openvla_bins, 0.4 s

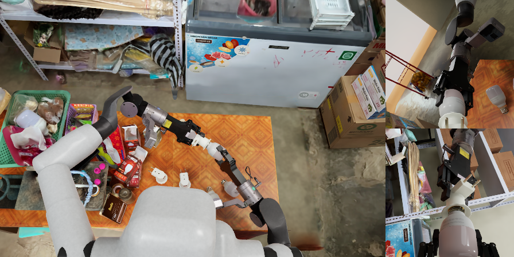R 90 85 1082, -59 -79 18, 23 -38 -90, 49. L 19 35 1085, 87 46 17, -49 73 47, 34. Camera 1240, 0 -43 -90

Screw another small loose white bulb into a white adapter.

125 126 128 94 104 130 159 128 128 128 128 128 128 0
